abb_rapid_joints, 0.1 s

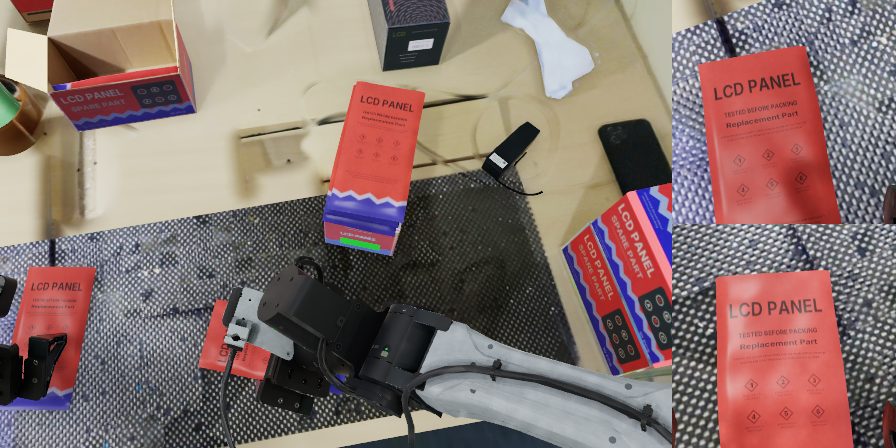R joints 59 112 76 -20 -5 -11, 235 118 75, 21 53 -82, 95 -31 4, 97. L joints 38 73 40 -33 26 47, 260 420 89, 55 -12 -82, -25 -97 -2, 97. Camera 108 56 747, 37 -2 -93, -7 -100 0
T_ROB_R: MoveAbsJ [59.4,111.6,75.8,-19.6,-5.1,-11.3], vmax, fine, tool0;
T_ROB_R: g_MoveTo 97.2;
T_ROB_L: MoveAbsJ [37.8,73.4,40.3,-33.1,25.8,47.2], vmax, fine, tool0;
T_ROB_L: g_MoveTo 97.0;

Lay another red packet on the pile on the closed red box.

T_ROB_R: MoveAbsJ [57.2,114.1,71.8,-14.9,-10.0,-15.0], vmax, fine, tool0;
T_ROB_R: g_MoveTo 98.2;
T_ROB_L: MoveAbsJ [38.4,75.6,33.9,-21.8,23.7,37.9], vmax, fine, tool0;
T_ROB_L: g_MoveTo 98.2;
